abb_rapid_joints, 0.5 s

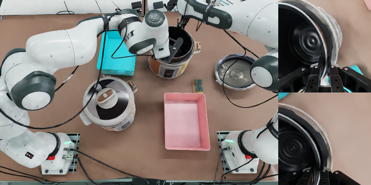R joints 29 31 -3 -79 1 110 -28, 633 -212 243, -1 0 -100, 81 -59 -1, 12. L joints -30 32 -28 -88 23 130 60, 463 -81 255, 20 -18 -96, -78 56 -27, 12. Camera -35 32 1047, 33 1 -94, -1 -100 -2
T_ROB_R: MoveAbsJ [29.0,31.4,-3.2,-79.3,1.3,109.8,-28.1], vmax, fine, tool0;
T_ROB_R: g_MoveTo 12.5;
T_ROB_L: MoveAbsJ [-30.2,31.6,-28.1,-87.6,23.2,130.1,60.0], vmax, fine, tool0;
T_ROB_L: g_MoveTo 12.4;

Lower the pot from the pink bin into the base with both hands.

T_ROB_R: MoveAbsJ [29.4,31.5,-3.5,-80.5,0.2,111.3,-27.9], vmax, fine, tool0;
T_ROB_R: g_MoveTo 30.6;
T_ROB_L: MoveAbsJ [-31.4,33.7,-27.6,-86.5,24.8,130.1,58.3], vmax, fine, tool0;
T_ROB_L: g_MoveTo 31.1;
